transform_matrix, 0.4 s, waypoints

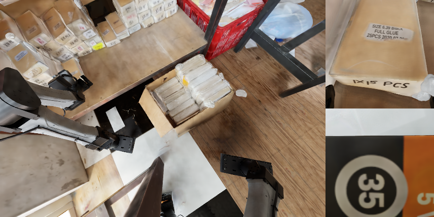R -304 15 54, -12 31 -94, 94 35 0, 98. L 293 638 241, 59 63 -51, 73 -68 0, 98. Camera 68 25 777, 25 13 -96, 17 -98 -9
right matrix: -0.329 0.937 -0.119 -0.304 0.884 0.350 0.311 0.015 0.333 -0.003 -0.943 0.054; gripper: 0.098
left matrix: 0.344 0.729 0.592 0.293 0.370 -0.685 0.628 0.638 0.863 0.003 -0.505 0.241; gripper: 0.098

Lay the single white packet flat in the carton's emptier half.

right matrix: -0.334 0.935 -0.116 -0.303 0.884 0.354 0.307 0.014 0.328 0.000 -0.945 0.054
left matrix: 0.354 0.729 0.586 0.302 0.384 -0.684 0.620 0.646 0.853 0.005 -0.522 0.236
